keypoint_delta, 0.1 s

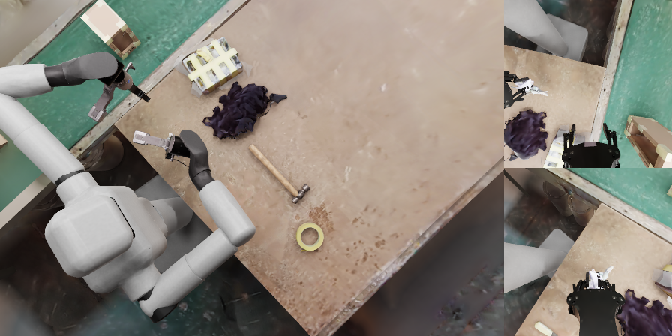R -316 1321 151, -41 91 10, 24 0 97, 19. L -415 1253 346, 0 100 0, -83 0 56, 69. Camera 1449, 0 100 6, 100 0 0

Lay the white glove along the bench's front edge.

R496511499505500518495500482 L500500500496500503504500498
